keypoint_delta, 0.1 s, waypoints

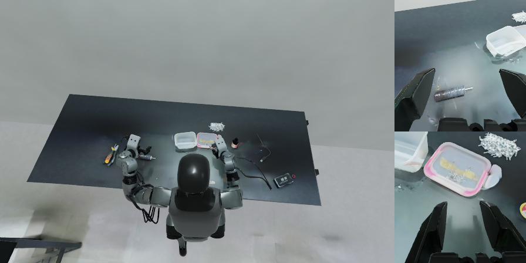R 131 1126 513, -30 70 65, 92 2 40, 40. L -266 1007 482, 32 60 73, 93 -4 -38, 82. Camera 1197, 1 87 49, 100 -2 0

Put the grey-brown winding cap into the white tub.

R518501452494498499505500503 L500500500504500498496500502
